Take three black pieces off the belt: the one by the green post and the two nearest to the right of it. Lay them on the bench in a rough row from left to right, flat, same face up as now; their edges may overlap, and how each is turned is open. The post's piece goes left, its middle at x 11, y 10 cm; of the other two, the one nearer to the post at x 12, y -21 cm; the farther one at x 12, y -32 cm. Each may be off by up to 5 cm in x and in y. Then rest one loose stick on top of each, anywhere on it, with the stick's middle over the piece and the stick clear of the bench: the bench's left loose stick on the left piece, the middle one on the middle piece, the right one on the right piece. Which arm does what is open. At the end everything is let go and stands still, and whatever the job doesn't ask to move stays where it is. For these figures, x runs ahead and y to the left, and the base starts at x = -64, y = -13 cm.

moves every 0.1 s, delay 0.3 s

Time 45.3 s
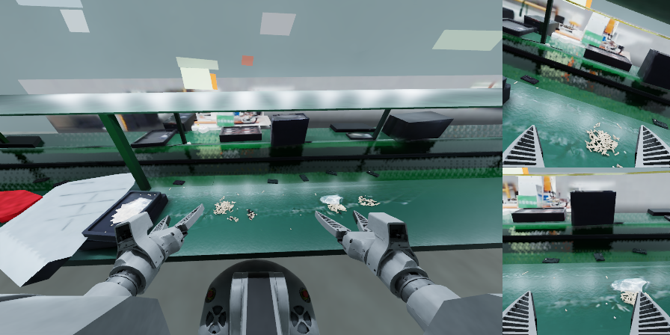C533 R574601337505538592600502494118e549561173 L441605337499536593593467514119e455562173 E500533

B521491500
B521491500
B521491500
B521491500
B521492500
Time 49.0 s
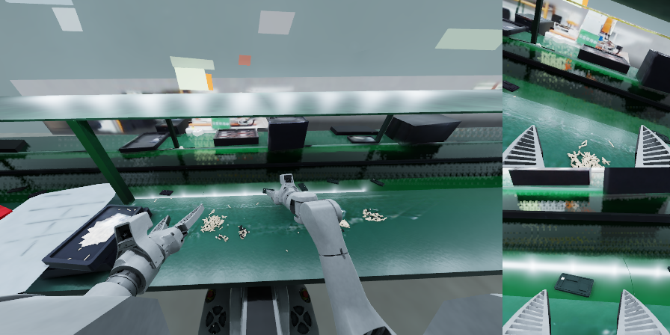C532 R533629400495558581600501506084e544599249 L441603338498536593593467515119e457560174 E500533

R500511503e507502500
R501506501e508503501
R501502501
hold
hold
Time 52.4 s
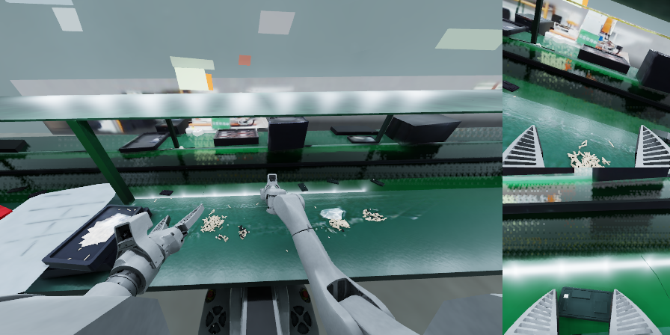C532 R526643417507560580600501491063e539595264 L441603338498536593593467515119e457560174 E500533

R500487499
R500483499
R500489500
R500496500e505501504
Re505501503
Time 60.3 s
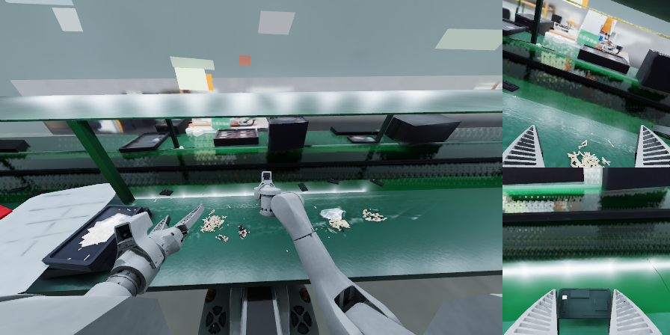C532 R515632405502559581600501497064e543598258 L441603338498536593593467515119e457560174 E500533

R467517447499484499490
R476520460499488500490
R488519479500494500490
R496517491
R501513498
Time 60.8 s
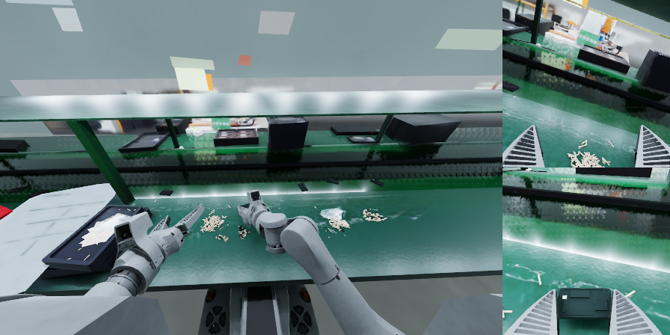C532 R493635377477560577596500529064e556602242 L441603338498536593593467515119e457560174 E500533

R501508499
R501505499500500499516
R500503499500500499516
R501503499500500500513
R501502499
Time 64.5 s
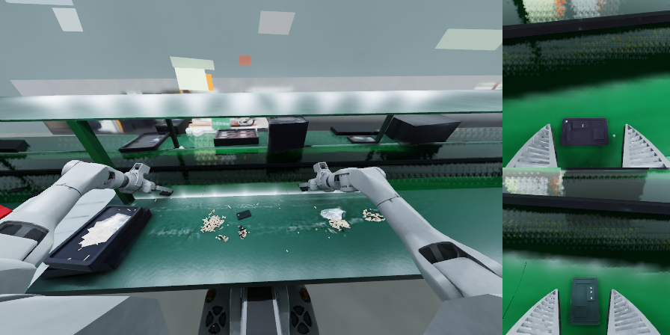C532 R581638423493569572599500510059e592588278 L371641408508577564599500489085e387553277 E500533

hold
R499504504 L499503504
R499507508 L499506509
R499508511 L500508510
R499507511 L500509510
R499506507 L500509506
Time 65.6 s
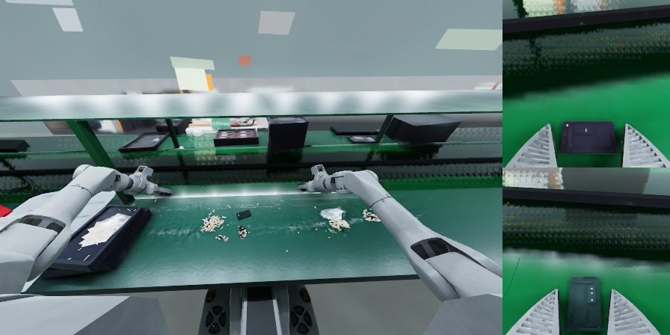C532 R580644426493569572599500511056e591588280 L371648412507577564599500489083e390553283 E500533

R500500500500500500480 L499500500500500500480
R501500500500500500486 L500500500500500500485
R501500500500500500482 L500500500500500500481
R501499500499500500482 L500499500500500500481
R500493500500500500482 L500493500500500500482
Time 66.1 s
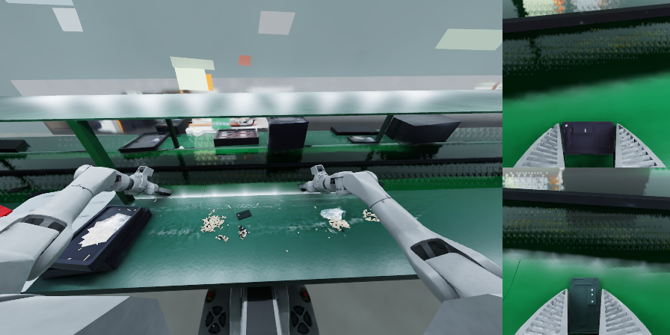C532 R580644426492569572599500511036e591588280 L370648412507577564599500489064e390553283 E500533

R500488500 L500488500
R499484501 L500485500
R498484500 L501484500
R498488501 L502490500
R498493501 L502496500
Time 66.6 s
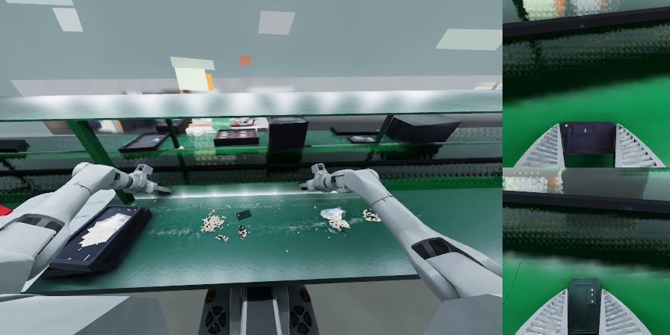C532 R580642426493569572599499511036e591588280 L370646412507577564599501488064e389553283 E500533

R499497501 L503499500
R499497501 L503499500
R499497501 L503499500
R498497501
R499498501
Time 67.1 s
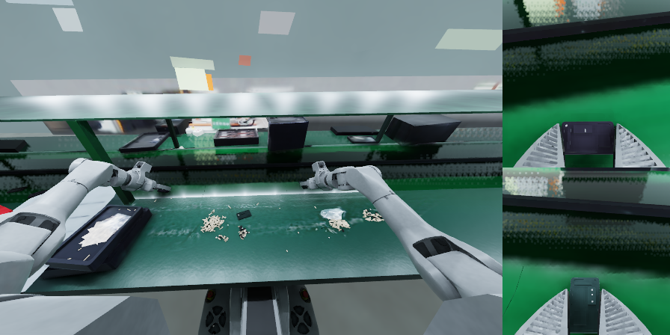C532 R580639426493569572599499511036e591587281 L370642412506577564599501489064e388552282 E500533

hold
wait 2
R496498496499499500490 L503498496
R491495493499498500490 L506496493500501500490
R476491479500494500490 L518494477500504501490
R462490465500491500490 L529491464500506501490
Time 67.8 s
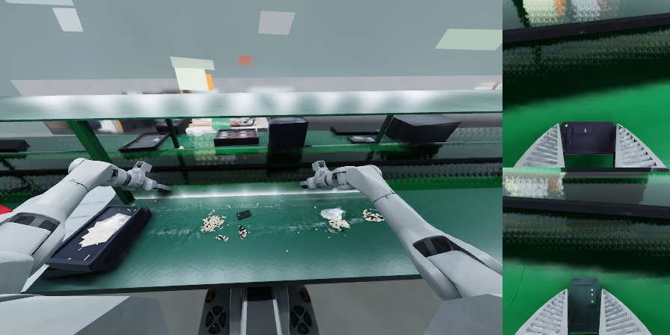C532 R580638426492569572599500511036e592587281 L371641412507577564599500488064e388552280 E500533

R451496453499488499490 L538500450498508502490
R447499449499487499490 L542507445497508501490
R446502448499487500490 L545512442497509501490
R446504448499487500490e513503471 L545514442497509501490
R446506448499487500490e514500474 L545518443497508501490
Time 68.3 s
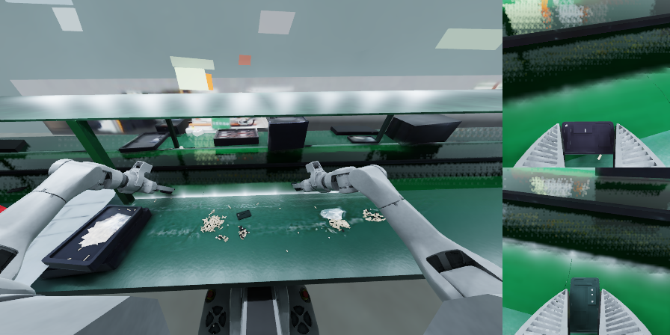C532 R562632412482569570597499525036e594589273 L384634399513575565598500480064e383554264 E500533

R448504450500487499490 L545520444498508501490
R447506450500487500490 L537522454498507500490
R447509449500487500490 L528524465498505500490
R458514460500489500490 L512519483
R469516472500492500490 L502516494
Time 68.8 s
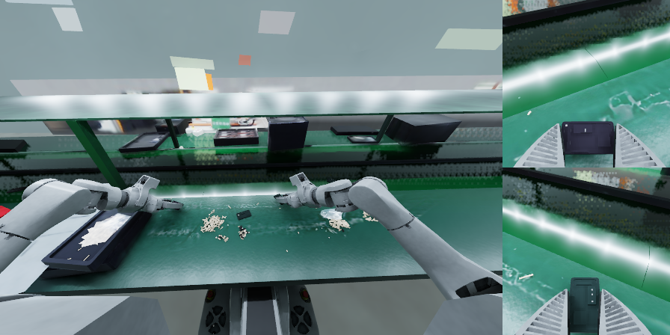C532 R533633388467569564588499547036e598591262 L406637374522576561594500466064e382557243 E500533

R486515486500497500490 L497510500
R495513495e507497495 L495506501
R500510499e507496498 L494504502501499501516
R502506501 L495503502501499501516
R501503501501500500518 L495502501500500501514
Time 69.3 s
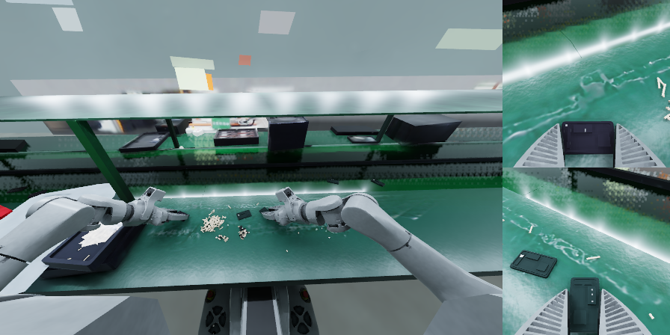C532 R516638373458569558581500559036e599592255 L413644367525577559593499462064e383559237 E500533

R500502500501499500518 L495502501
R501502500500500499515 L496501501
R501502500 L496501502
L497501501
L498500501
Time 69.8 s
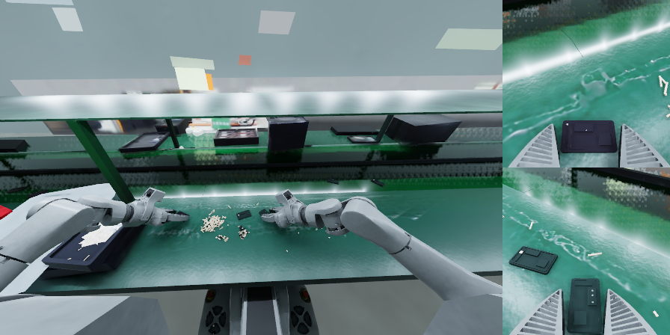C532 R516641372457569558581500559050e601590254 L412645367525577559593499462077e383559237 E500533

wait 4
R499496500 L499496500
R499492500 L499492500
R485479504500496500500 L492482505499498500495
R471468509499493499500 L488474509498498500495
R447468517499489498490 L475476518497497501483
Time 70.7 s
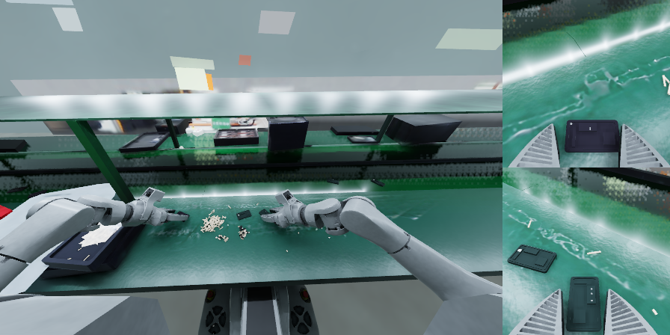C532 R516641372458570558581500559051e600591257 L410645367523577559593500463077e383558238 E500533

R431474524499485497490e466487577 L463483523496495501486
R424480531500484498488e465476581 L457486527496494501480
R426483537501484497494 L456487529496493501487
R440495533501488498489 L455485531496493501481
R454502528501491499493 L454481533497493501488
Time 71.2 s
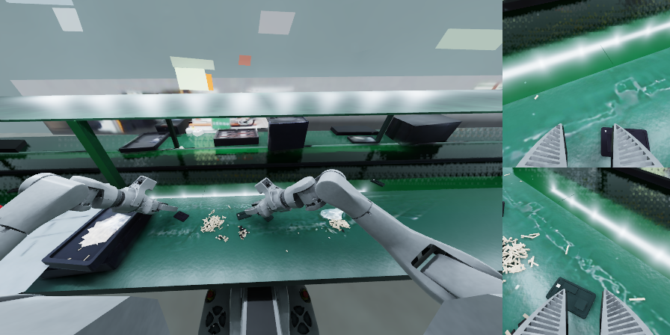C532 R491633375450574545568501573039e589589278 L398637373518581556595501469054e381552247 E500533

R475512516501496500494 L452478535498493501488
R491512511 L451478535498493501494
R498511504e502498501 L462488532500494501500
R500507501e503497502 L472499529502496501500
R502499504 L490514517
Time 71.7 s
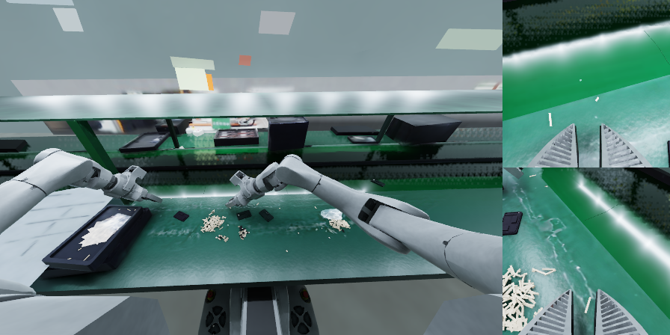C532 R467637384445575536555500584025e576580299 L375637384510588547598500480026e381543266 E500533

R501499502 L499517510
L503513504
L502508501
L501503500
L500502500
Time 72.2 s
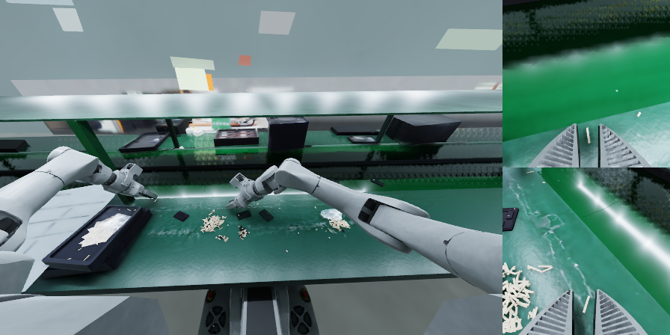C532 R467639385445575536555499584025e577580299 L365640392506587548599502484024e384542277 E500533

hold
hold
hold
hold
hold
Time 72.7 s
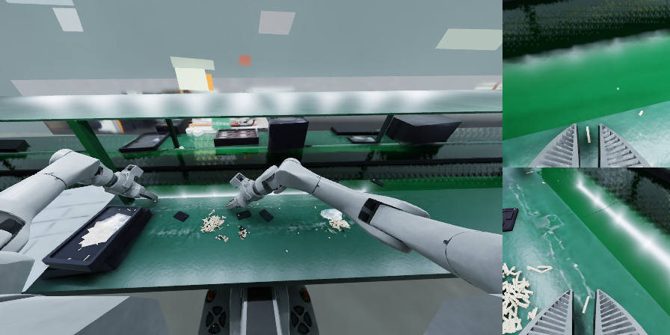C532 R467639385445575536555499584025e577580299 L365642392506588548599501485024e384543278 E500533

R500504501500499499492 L501503502500500499492
R500507502500499499492 L501507503499500499492
R500505504501500500494 L502506503500500500494
R500503503 L502502503
R501504502 L502502501
R502504501 L503502501
R502503501 L502501501
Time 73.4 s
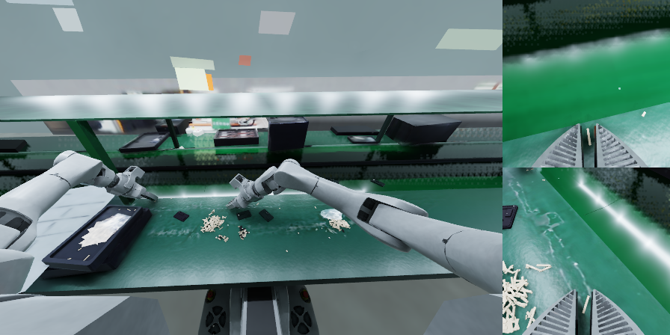C532 R467641385445575536554499584015e577580299 L365645393506588548599502485014e385544279 E500533

R501503501 L501502500
R501503501
R502502501
R501502500
hold
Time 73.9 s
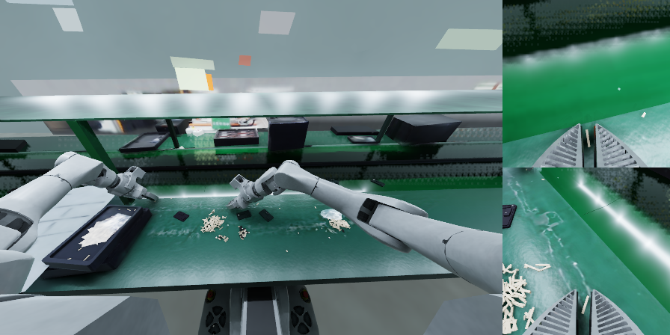C532 R467641385445575536554499584015e577580299 L366645394506587548599502484014e385544279 E500533

hold
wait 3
R501501500500500500485 L500501499500499499487
R501502500500500500485 L500501500500499499487
R501500501 L501499500
R500498500 L501497500
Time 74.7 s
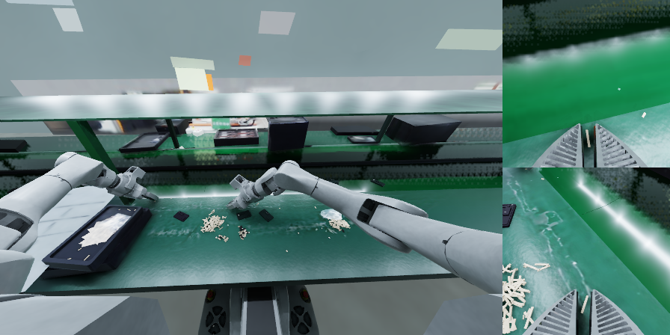C532 R467642386445575536554499584008e577580299 L365645394506587548599502484008e385544279 E500533

R506493497 L506494497499503500500
R511489493 L511492494499505500500
R528485481 L531485484500514500500
R543483470 L549482473500522500500
R545494469 L560488463499528500500
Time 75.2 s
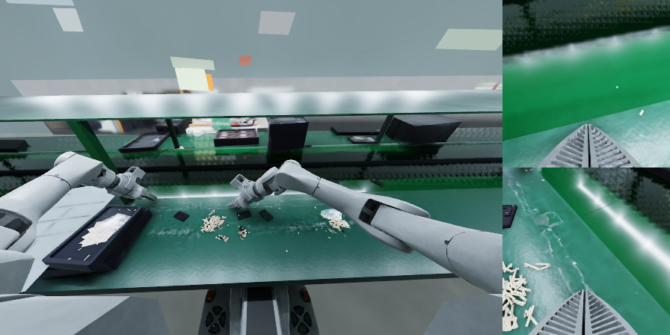C532 R468640385445575537554498584000e579580298 L366645393507588548598501483000e384543278 E500533

R539505473 L565494458499531500500
R523513483 L567500457499532500500
R509515492 L566505457499531501500e497500484
R502511498 L553508466499525500500e499509489
R501508500 L543518470498519500500
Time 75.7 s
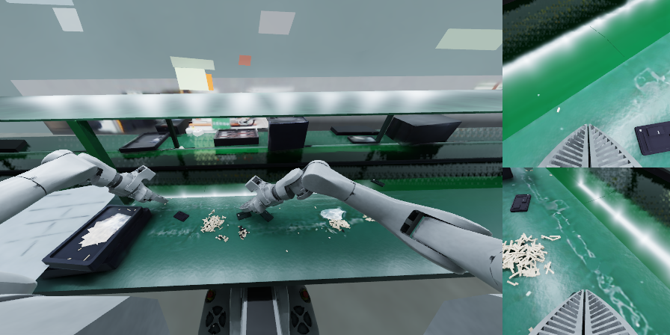C532 R485636374445575537554498584000e594580290 L393638379527587541582501443000e380537267 E500533

R500504501 L523513485499510500500
Re503496503 L510510494500504500500
Re503495504 L503506498
R501498502 L500504499e501509499
R501498501 L499502500e501508499
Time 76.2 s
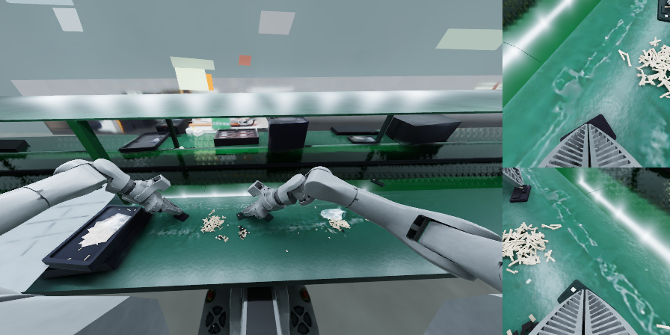C532 R486640372445575536554499584000e597580287 L413642367538588529560501420000e379538264 E500533

L501503497
L499501498
hold
hold
hold
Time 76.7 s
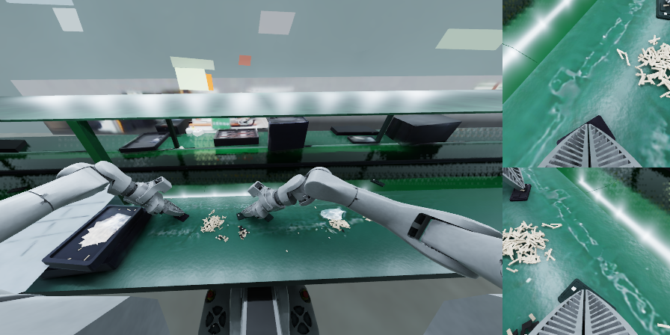C532 R486640372445575536554499584000e598579288 L413643367539587530559501420000e380541263 E500533

hold
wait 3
R499500500500500500515 L500499500500500500515
R500499500500500500515 L500499500500500500515
R500488500500500500512 L501497500500500500512
R500477500 L501494500
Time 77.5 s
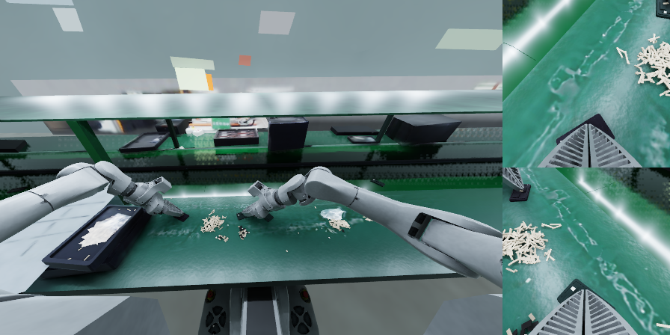C532 R487640372445575536554499584001e598579288 L413643367538588529559501420001e380541263 E500533

R505456499500499499506 L514487502500501499500
R509440498499498498506 L526481504501501498500
R526450498500494496512 L547483509502501496505
R541467496499491495510e537454511 L561490512502501496505
R558484499499490494514e547450498 L570494514503501495506
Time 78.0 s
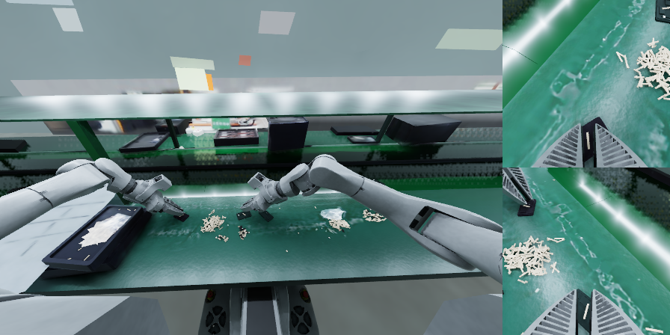C532 R487626372445575535554500584016e599575291 L415640368538588529559501420013e380541264 E500533

R563489504501490494510 L570493517504501495500e513531518
R565496503501490493514 L570496516503501496505
R563497501500490494510 L572496516503501495500
R559496502499491494510 L571494517504501495500
R555497502499491494506 L570496516504501496500
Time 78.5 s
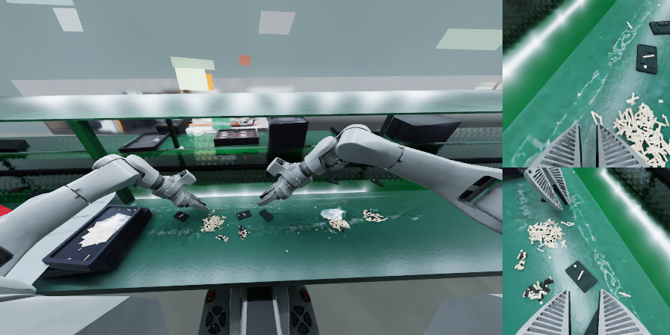C532 R508616367446581522537499593036e614557293 L445637373544584532559500419020e384550270 E500533

R536497503500494497500 L570496516504502496500
R521498504501498498500 L570494516504502495500
R510501502 L569495516503501495500
R505501501e499505499 L568499516503500495500
R502502501e498506499 L555503513502500496500
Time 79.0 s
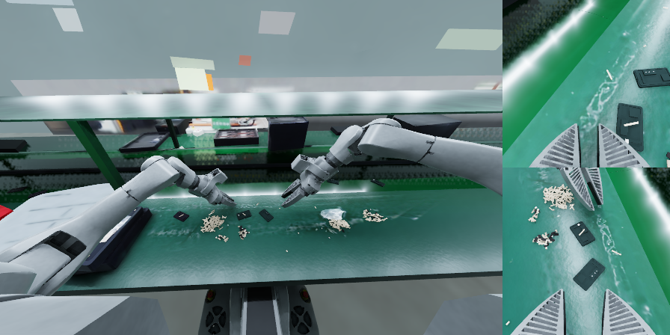C532 R531615366449585512523499597046e623547287 L479638380550579535557500418021e395564282 E500533

R501507497 L542509509502501497500
R502504498 L522510506
R502503499 L509509503
R502501501 L502507501
L501506499
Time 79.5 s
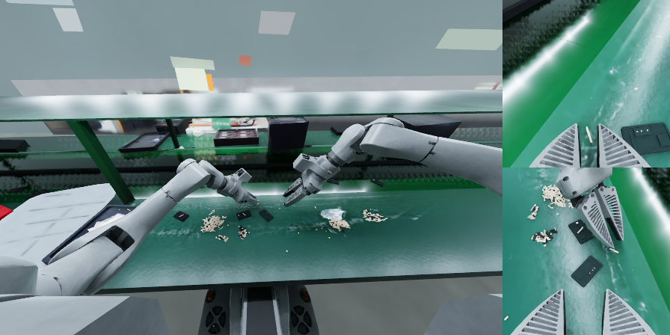C532 R532614366450585513522498597046e623548286 L505640386555575537556500417021e409573291 E500533

L501503500
L501503500
hold
hold
hold
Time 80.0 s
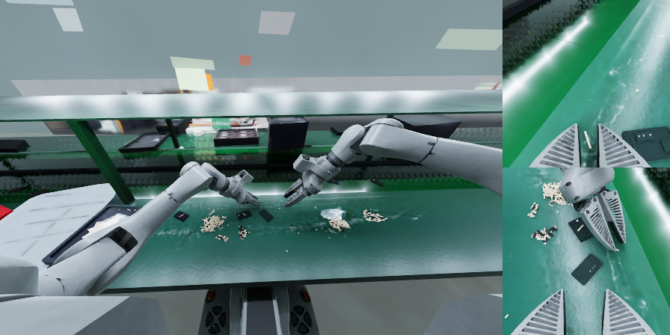C532 R533615366450586513522498597046e623548286 L507642387555574537556500417021e411574291 E500533

L500505500500500500496
L500509500
L500508500500499500494
L500506500
L500504499
L500502500
L500502500
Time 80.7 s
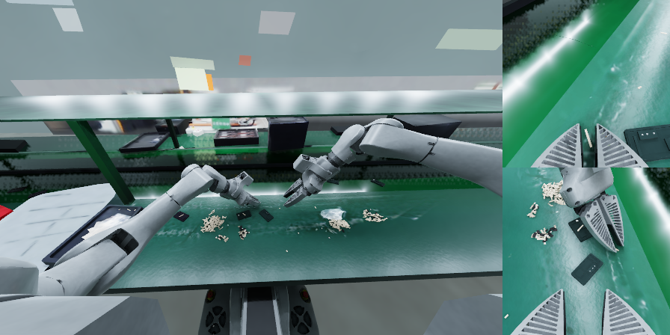C532 R533615366450586513522498597046e623548286 L507645387555574538556500417016e411574291 E500533

L499502500
hold
hold
hold
hold
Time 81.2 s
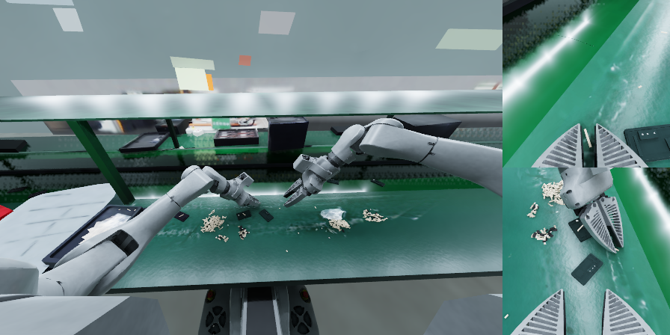C532 R533615366450586513522498597046e623548286 L507645387555574538556500417015e411575290 E500533

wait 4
L499502500499500500486
L499502500499500500486
L500498498
L500496498
L503491493500502500500
L507486489500505500500
L517481473500511500500
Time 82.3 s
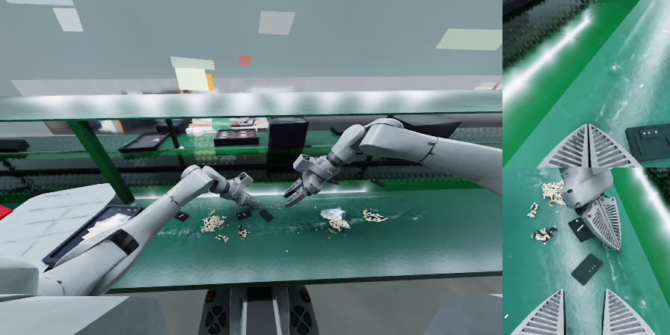C532 R533615366450586513522498597046e623548286 L506645387555575538557500418000e411574291 E500533

L525476459500516499500
L524486458500516499500
L519497465500514500500
L511506480500509500500
L505510494500503499500
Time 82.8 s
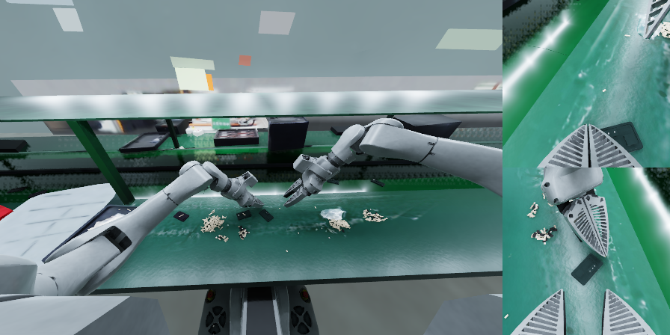C532 R533615366450586513522498597046e623548286 L513639375560575529543500410000e408571291 E500533

L500510499
L500509499
L500505500
hold
hold
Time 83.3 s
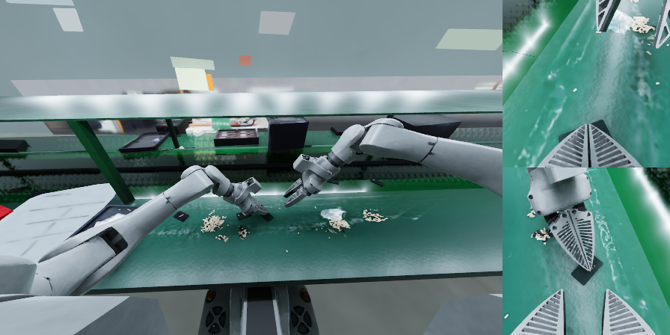C532 R533615366450586513522498597046e623548286 L517642368563574522533500406000e407570291 E500533

hold
L500500500500500500515
L500499500500500500515
L500481499500500500512
L500462499
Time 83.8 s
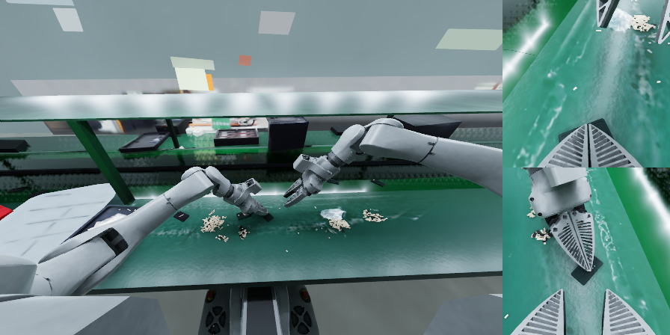C532 R533615366450586513522498597046e623548286 L517642368563574522533500406001e407570291 E500533

L493451497500501500513
L483451495500501500513
L468470493500501500529
L458490489500501500524
L467501488499501500513
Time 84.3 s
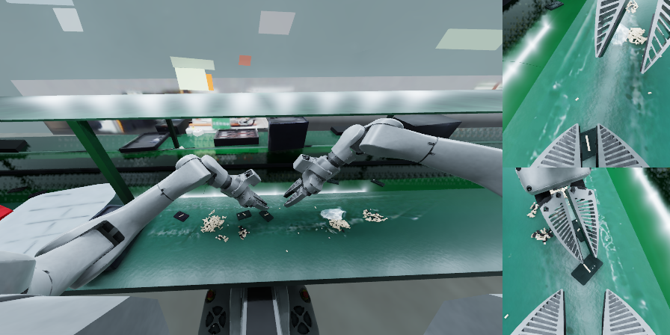C532 R533615366450586513522498597046e623548286 L514629368563575522534500406021e405567292 E500533

L482503489
L495500493
L500499495
L503499495
L503499495
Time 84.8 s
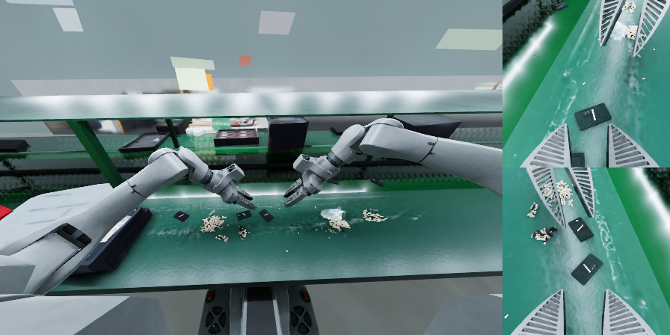C532 R533615366450586513522498597046e623548286 L500624366562575523534501406046e395561286 E500533

L503498495
L503498496
L502498497
L501499498
hold
hold
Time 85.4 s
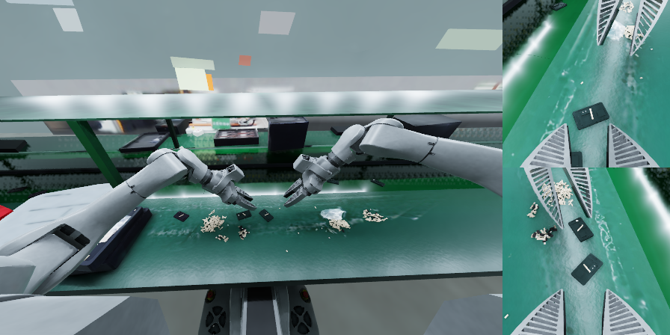C532 R533615366450586513522498597046e623548286 L500624365563575522533500406046e395561285 E500533

hold
hold
hold
hold
hold
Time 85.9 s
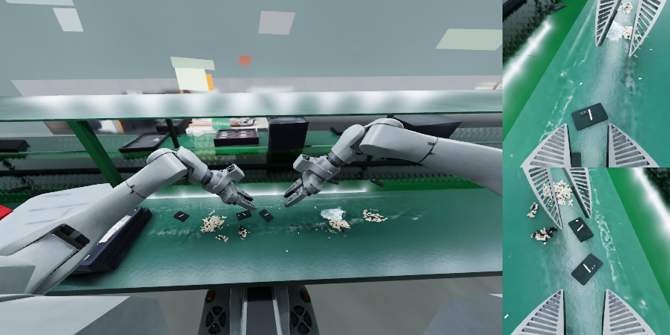C532 R533615366450586513522498597046e623548286 L500624365563575522533500405046e395561285 E500533

hold
hold
hold
hold
hold
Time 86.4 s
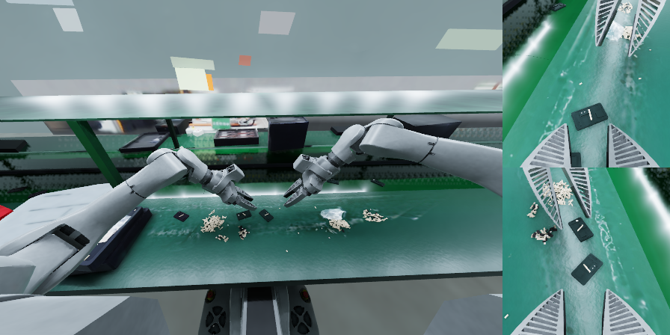C532 R533615366450586513522498597046e623548286 L500624365563575522533500405046e395561285 E500533

hold
hold
hold
hold
hold
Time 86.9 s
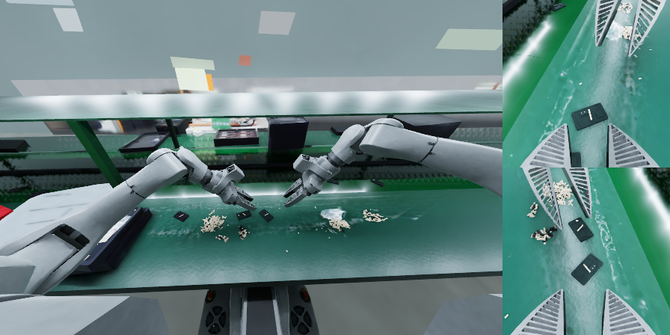C532 R533615366450586513522498597046e623548286 L500624365563575522533500405046e395561285 E500533

done
